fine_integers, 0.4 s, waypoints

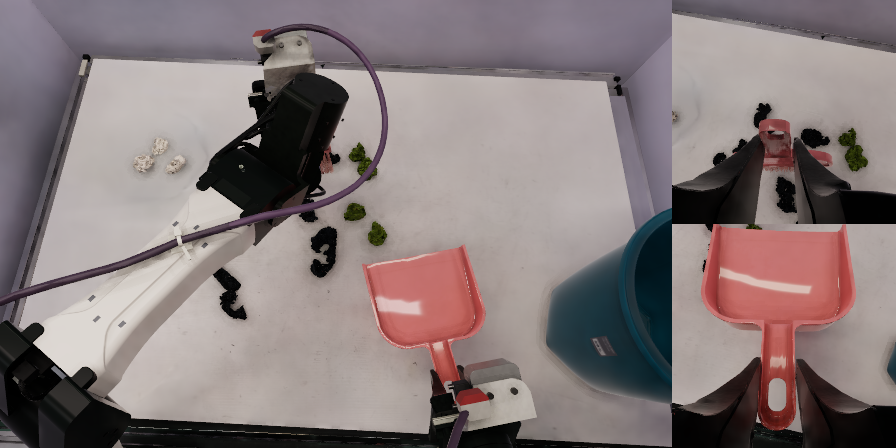R 155 -133 222, 87 16 -46, 22 -97 7, 25. L 506 85 222, 89 18 -43, 20 -98 1, 21. Camera 147 2 763, 34 1 -94, 4 -100 1
15477,-13317,22186,-26143,-3484,-16063,2537,50641,8464,22175,-25556,-2678,-16182,2107

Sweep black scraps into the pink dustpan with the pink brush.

15596,-8637,18144,-25840,-2645,-16849,0,50656,8509,22192,-25595,-2497,-16200,0
